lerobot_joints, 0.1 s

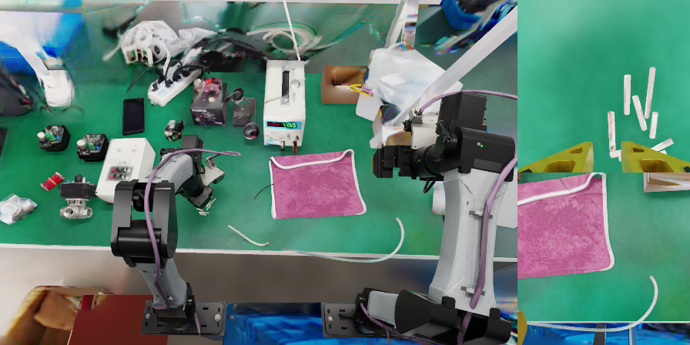R joints -13 78 98 -84 -6 -11, 277 -275 308, 46 0 -89, -1 -100 -1, 94. L joints -1 104 65 -48 0 36, 323 223 30, 5 0 -100, -61 -79 -3, 16. Camera -86 35 887, 51 1 -86, 1 -100 0
{"right_j1.pos": -12.9, "right_j2.pos": 77.8, "right_j3.pos": 98.1, "right_j4.pos": -83.7, "right_j5.pos": -6.4, "right_j6.pos": -11.2, "right_grip.pos": 100, "left_j1.pos": -1.3, "left_j2.pos": 104.0, "left_j3.pos": 64.5, "left_j4.pos": -47.5, "left_j5.pos": -0.1, "left_j6.pos": 36.2, "left_grip.pos": 17}

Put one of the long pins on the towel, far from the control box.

{"right_j1.pos": -12.9, "right_j2.pos": 77.8, "right_j3.pos": 98.1, "right_j4.pos": -83.7, "right_j5.pos": -6.4, "right_j6.pos": -11.2, "right_grip.pos": 100, "left_j1.pos": -1.6, "left_j2.pos": 106.5, "left_j3.pos": 65.6, "left_j4.pos": -48.1, "left_j5.pos": -0.4, "left_j6.pos": 34.5, "left_grip.pos": 17}
